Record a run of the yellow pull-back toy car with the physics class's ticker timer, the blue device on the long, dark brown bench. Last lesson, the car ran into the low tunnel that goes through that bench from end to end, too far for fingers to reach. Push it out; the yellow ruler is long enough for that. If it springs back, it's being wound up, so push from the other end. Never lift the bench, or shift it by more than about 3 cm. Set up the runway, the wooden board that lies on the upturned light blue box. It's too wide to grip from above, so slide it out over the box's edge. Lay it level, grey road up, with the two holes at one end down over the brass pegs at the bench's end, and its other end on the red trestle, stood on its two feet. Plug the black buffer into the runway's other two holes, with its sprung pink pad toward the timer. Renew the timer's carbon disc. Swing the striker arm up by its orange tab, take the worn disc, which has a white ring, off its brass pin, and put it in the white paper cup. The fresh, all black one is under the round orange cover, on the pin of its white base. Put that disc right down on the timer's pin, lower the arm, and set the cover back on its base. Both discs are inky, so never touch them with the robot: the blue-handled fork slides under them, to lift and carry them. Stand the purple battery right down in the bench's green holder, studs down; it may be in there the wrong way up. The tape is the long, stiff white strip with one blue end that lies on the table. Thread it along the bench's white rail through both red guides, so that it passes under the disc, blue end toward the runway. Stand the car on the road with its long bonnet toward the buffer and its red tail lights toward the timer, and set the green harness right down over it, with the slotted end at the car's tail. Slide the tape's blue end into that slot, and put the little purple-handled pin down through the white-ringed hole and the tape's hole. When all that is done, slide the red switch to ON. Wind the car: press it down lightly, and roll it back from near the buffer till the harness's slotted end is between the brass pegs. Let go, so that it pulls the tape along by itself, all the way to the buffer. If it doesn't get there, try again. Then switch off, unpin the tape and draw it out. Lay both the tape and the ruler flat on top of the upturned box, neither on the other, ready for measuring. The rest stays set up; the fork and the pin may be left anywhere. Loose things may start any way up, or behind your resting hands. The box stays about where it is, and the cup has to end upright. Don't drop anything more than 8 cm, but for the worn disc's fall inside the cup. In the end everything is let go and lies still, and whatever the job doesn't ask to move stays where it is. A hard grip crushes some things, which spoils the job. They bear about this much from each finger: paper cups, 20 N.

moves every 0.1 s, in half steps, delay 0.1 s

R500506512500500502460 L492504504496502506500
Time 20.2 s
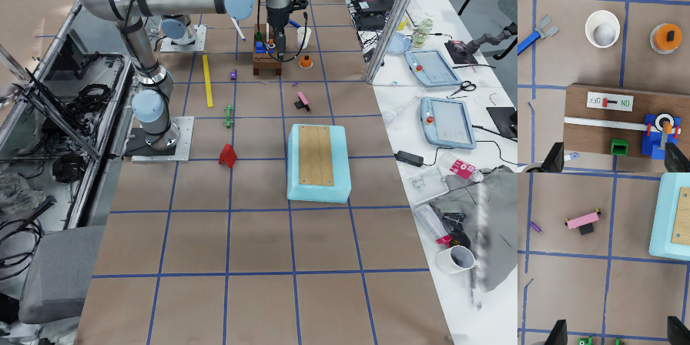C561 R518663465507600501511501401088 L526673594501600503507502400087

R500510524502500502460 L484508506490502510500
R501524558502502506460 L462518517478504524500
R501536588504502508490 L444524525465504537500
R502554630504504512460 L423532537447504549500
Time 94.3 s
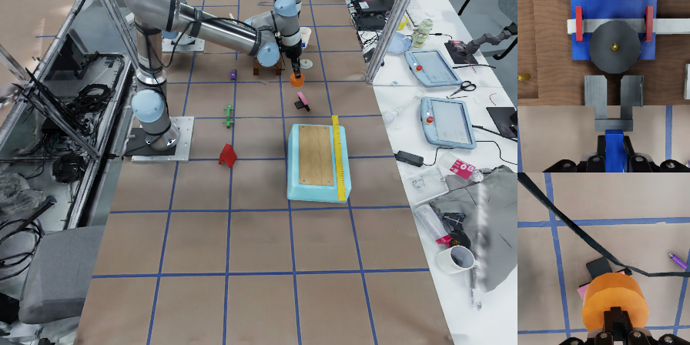C561 R544708487526597501499500600010 L540723563500600500503500600017

L542468501
L528476502
L516484502
L510490502
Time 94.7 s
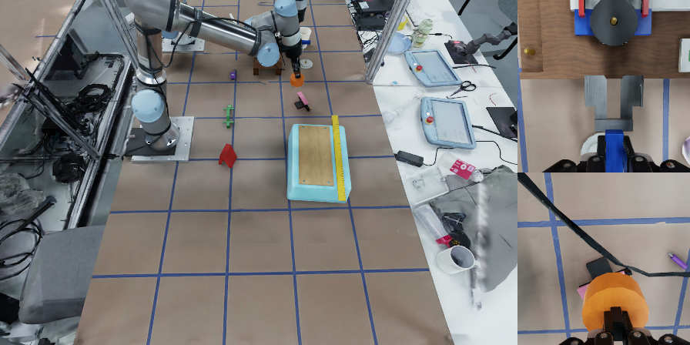C561 R544708487526597501499500600010 L545719563500600500503500600017

L506494502
L502498502
L502498502
hold
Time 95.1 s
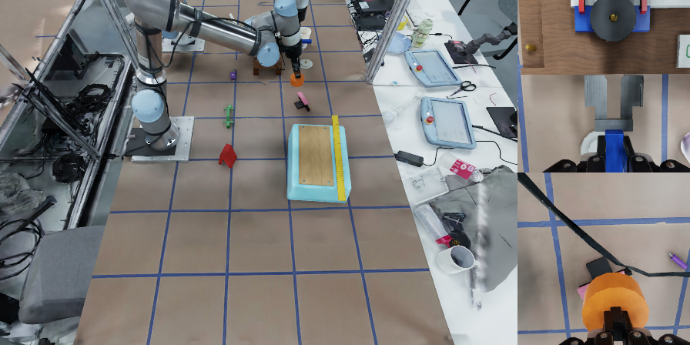C561 R544708487526597501499500600010 L546718563500600500503500600017

hold
R504504512 L502496512500498500490
R508508526 L504492524500496500490
R517518558 L511484558500490500490
R527528588 L517478588500486500490
R538540629 L526474632500480498490
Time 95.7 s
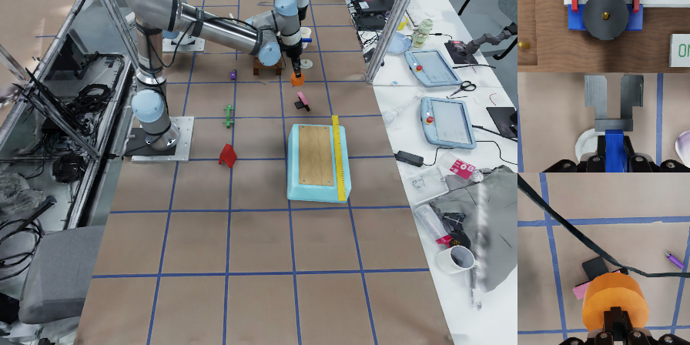C561 R544709490526597501499500600010 L547718567499600500501500600017

R546550661 L532476664500476500490
R553558687 L537486691500472500490
R557562701 L539498707500470500490
R559566709 L541512715500468500490
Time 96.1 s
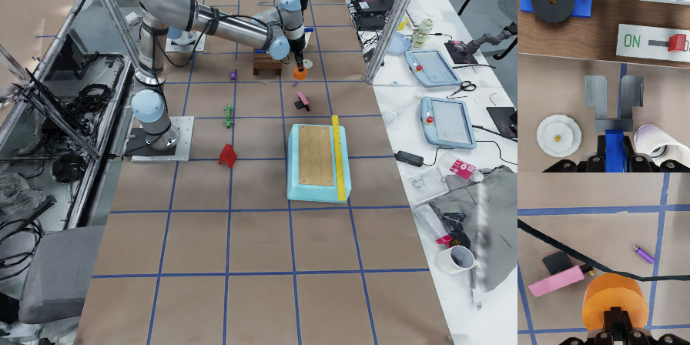C561 R550714508526597501499500600010 L551715585499600500492500600017

R559568713 L541522717500468498490
R559568713 L539548707500468500490
R559568713 L539572695500470500490
R553562693 L535602674500474500490
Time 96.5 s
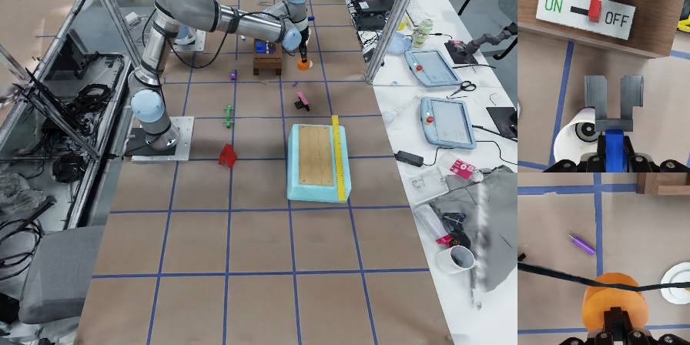C561 R557722533526597501499500600010 L556718610500600500478500598017

R549556675 L530628654500476500490
R536544635 L524640626500482500490
R527534602 L517644602500484500490
R517524566 L511628572500490500490
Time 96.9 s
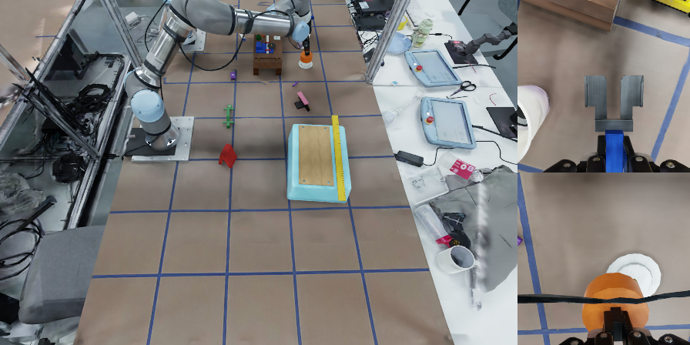C561 R564728554526597501499500600010 L560731629500600500469500595017

R509516538 L507608548500492500490
R504510520 L504582528
R500506510 L502560514
R500504506 L500540506
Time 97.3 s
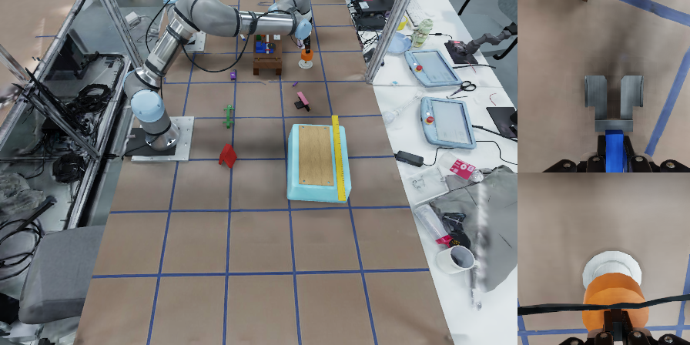C561 R565730560526597501499500600010 L561745637499600500465500594017

R500504502 L500526502
L500516500
L500510500
L500506500
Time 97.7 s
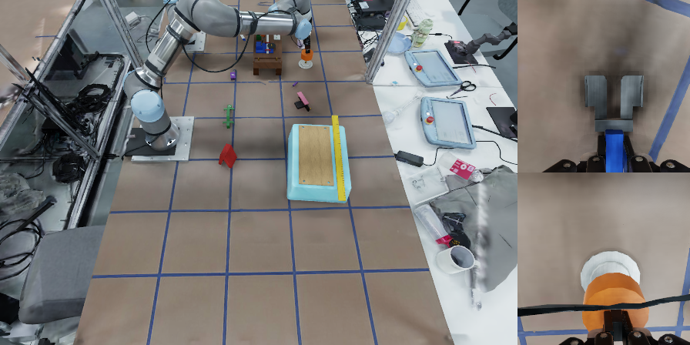C561 R565731560526597500499500600010 L561748637499600500465500594017

L498504498
L498502498
hold
L500500498500500500518
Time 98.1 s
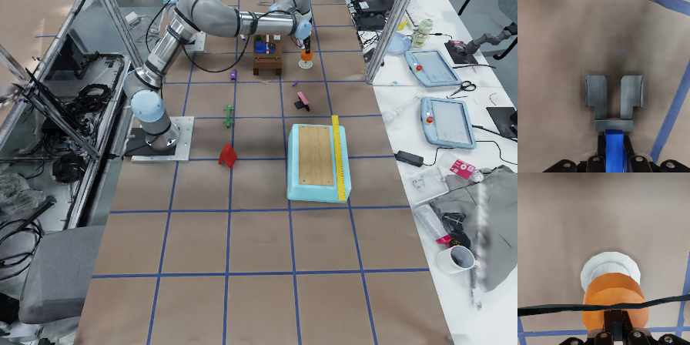C561 R565731560526597500499500600010 L561749637499600500465500594017

L500498500500500500518
L500498500500502500518
L500498500500502500518
L500490500500502500509
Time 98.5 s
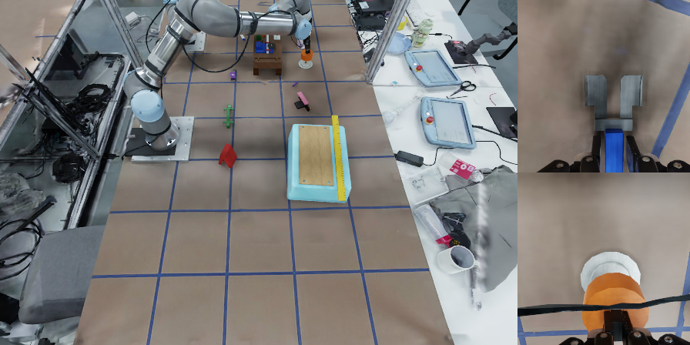C561 R565731560526597500499500600010 L561749637499600500465500594030

L500484500
L500466500
L502450500
L502436500
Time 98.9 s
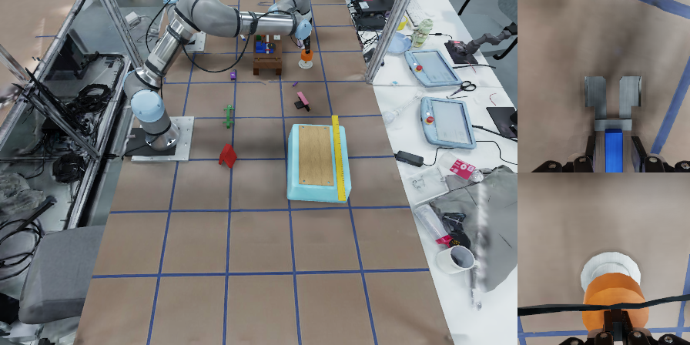C561 R565731560526597500499500600010 L561748637499600500465500594034

L502428500
L502436500
L502444500
L502462500
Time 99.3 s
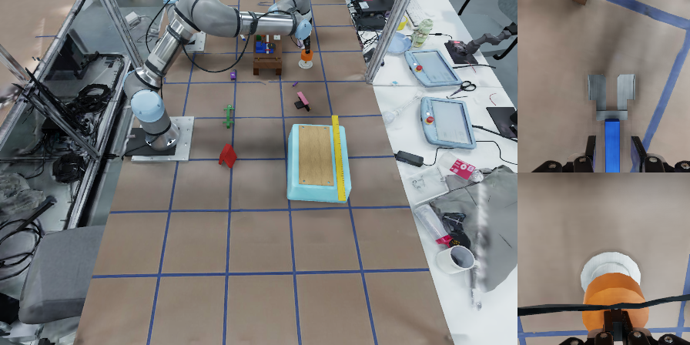C561 R565731560526597500499500600010 L561741637499600500465500594034

L502474500
L502484500
L502490500
L502494500
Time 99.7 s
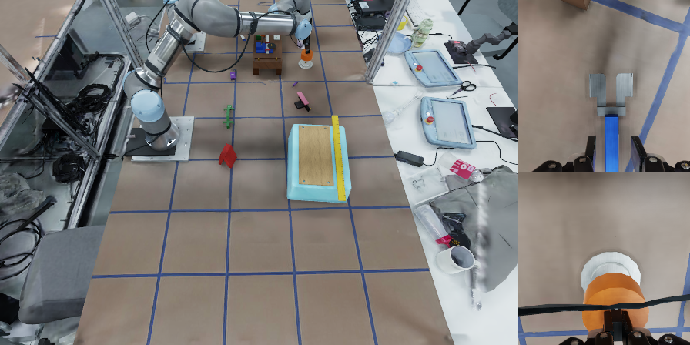C561 R565731560526597500499500600010 L561737637499600500465500594034

L502496500
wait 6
R500502500
R500504500
R500510500
R502518500
R502526500
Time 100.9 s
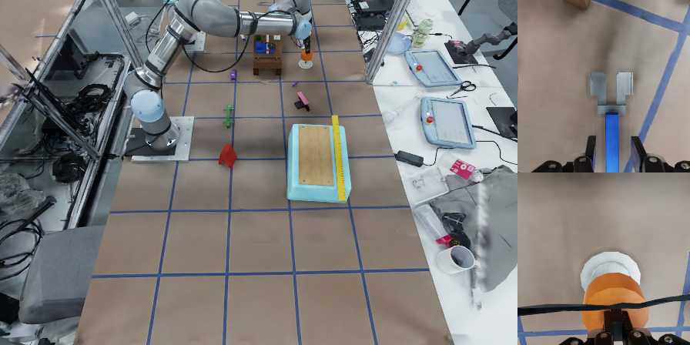C561 R565731560526597501499500600010 L561736637499600500465500594034

R502536500
R500544500
R500546500
R500544500
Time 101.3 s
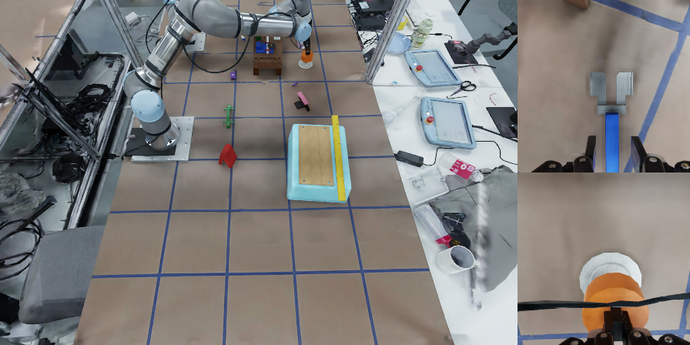C561 R566733560526597501499500600010 L561736637499600500465500594034

R500542500
R500538500
R498534498
R498530498
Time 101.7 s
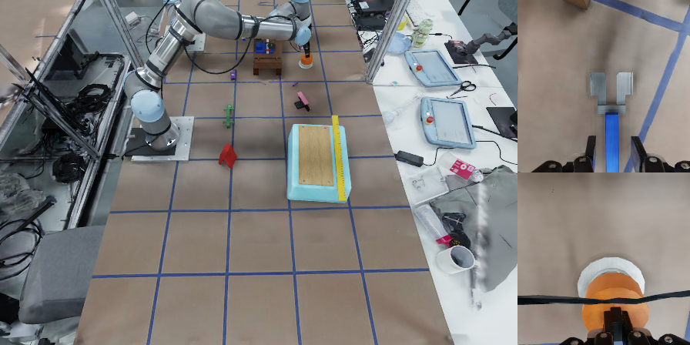C561 R566737560526597501499500600010 L561736637500600500465500594034

R498524498
R498520500
R498516500
R498512500
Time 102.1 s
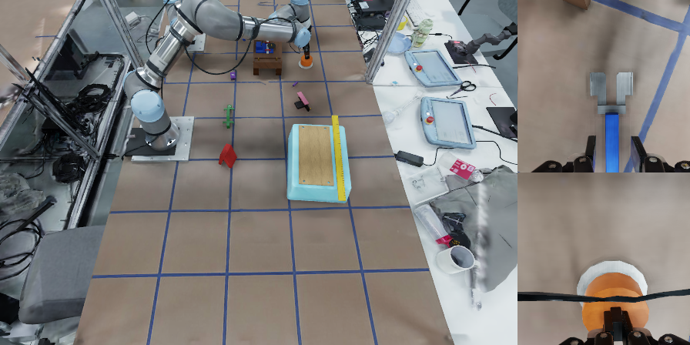C561 R566739560526596501499500600010 L561737637500600500465500594034

R498512500
R498512500
R498512498
R496512498
R496510498
R496510498
R496510498
R496510498
R496510498
R496510498
R496510498
R496510498
R496510498
R496508498
R496504498
R496502498
R496500498
R496498498
R496496500
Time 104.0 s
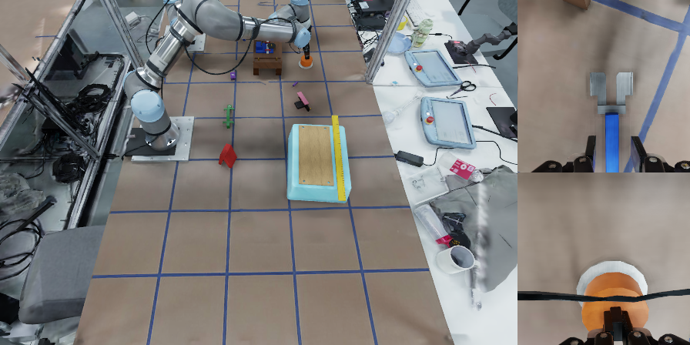C561 R566740560526597501499500600010 L561737637500600500465500594034

R498494500
R500494502
R500494502
R500494502
R500496502
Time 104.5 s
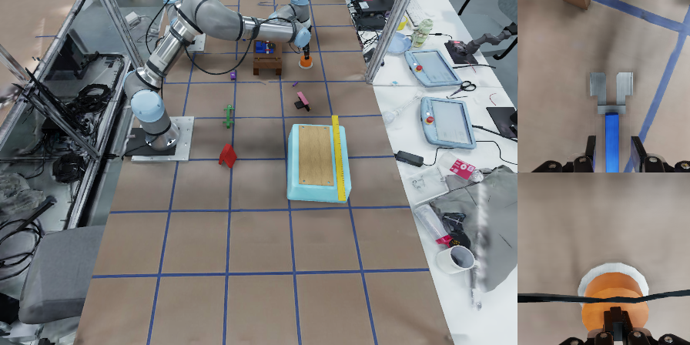C561 R565740560526597500499500600010 L561737637499600500465500594034

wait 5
R500504500
R500506498
R500508498
R500510498
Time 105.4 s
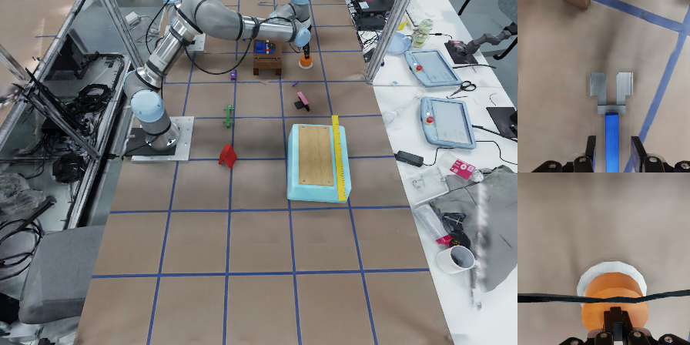C561 R566739560526597501499500600010 L561737637499600500465500594034

R500514498
R500514498
R500514498
R498514498
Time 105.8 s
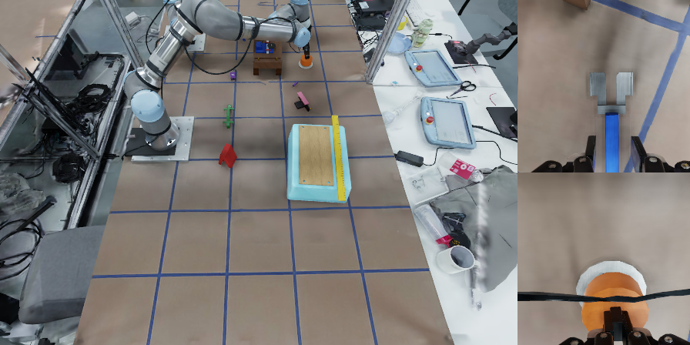C561 R566739560526596501499500600010 L561737637499600500465500594034

R498512498
R498510498
R498506498
hold
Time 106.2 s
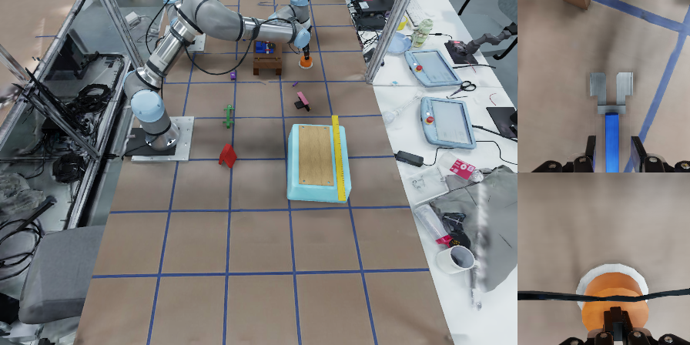C561 R566741560526597501499500600010 L561737637499600500465500594034

hold
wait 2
R500502498500498500514
R500502498500498500513
R500502498500498500513
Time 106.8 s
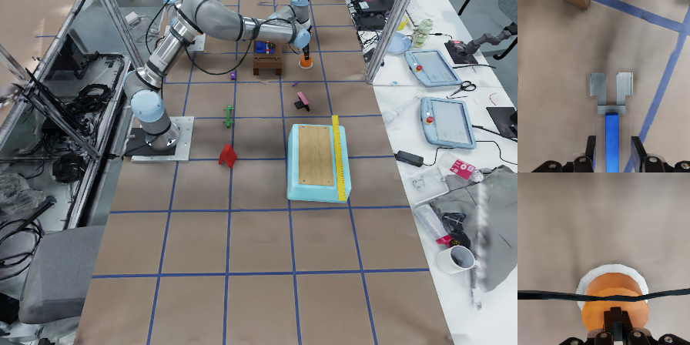C561 R566741560526597501498500600010 L561737637499600500465500594034

R500500498500500500513
R496494498498500502510
R496486496
R490470496
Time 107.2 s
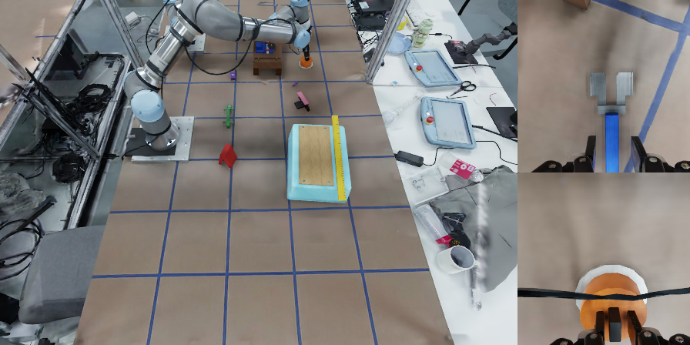C561 R566741561526597501498500600024 L561737637499600500465500594034

R488452498
R484436500
R484422502
R484428502
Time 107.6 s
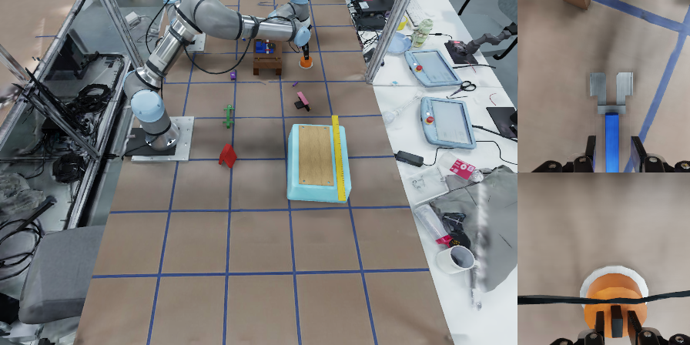C561 R564738560525597500498501600024 L561737637499600500465500594034

R488438500
R492454500
R494468500
R496478502
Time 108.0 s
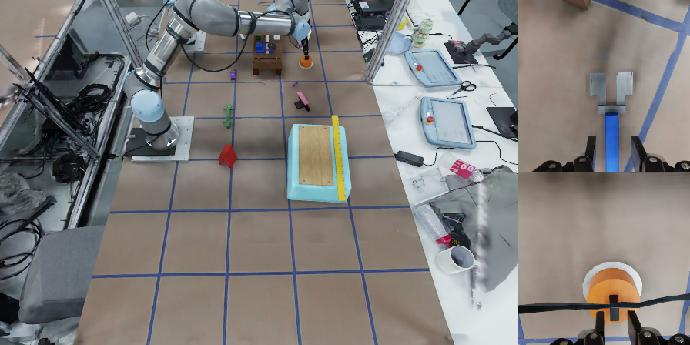C561 R563731560525597500498501600024 L561737637499600500465500594034

R498484502
R500486502
R500488502
R500488502
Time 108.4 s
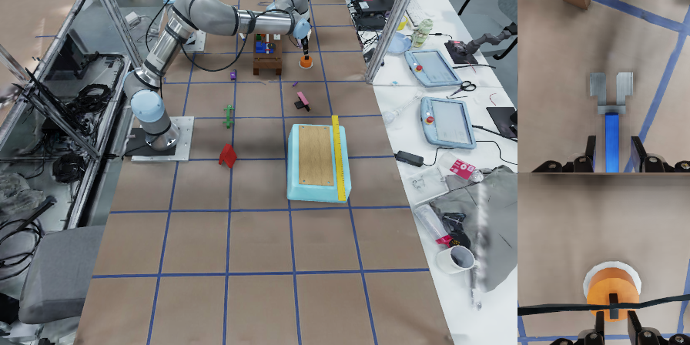C561 R562730560525597500498501600024 L561737637499600500465500594034

R500490502
R502494502
hold
hold
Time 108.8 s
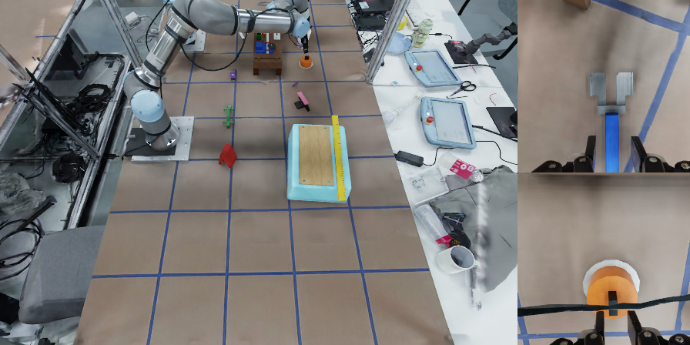C561 R562729560525597500498501600024 L561737637499600500465500594034

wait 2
R500504498
R498504498
R498504498
R498504498
R500504498
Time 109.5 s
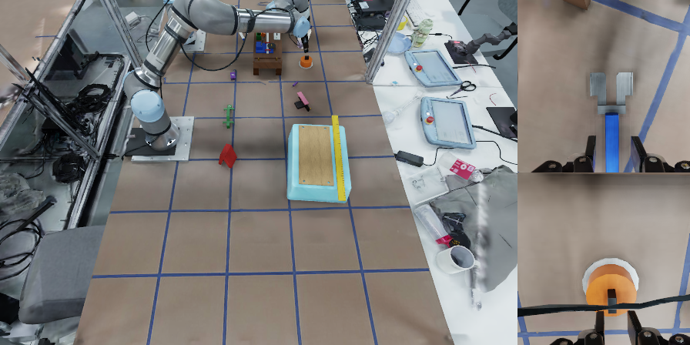C561 R562729560526597500498500600024 L561737637499600500465500594034

hold
hold
hold
R496488500502504500537
R490476502504508500537
